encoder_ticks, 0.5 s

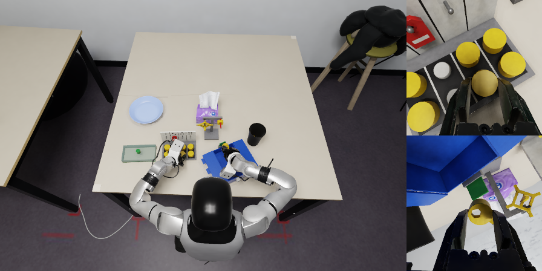R joints -73 -61 70 -23 -51 9 54, 349 -73 119, 74 24 -63, 7 90 42, 29. L joints -40 58 -29 -5 -65 49 5, 353 138 30, 63 -33 -71, -46 -89 1, 29. Camera -117 40 1077, 48 0 -87, 2 -100 1
1216,1356,2847,1782,1471,2147,2659,29,1597,2706,1717,1995,1304,2610,2108,29

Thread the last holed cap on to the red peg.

1300,1527,2883,1873,1166,2433,2657,0,1595,2705,1714,1997,1301,2617,2110,0
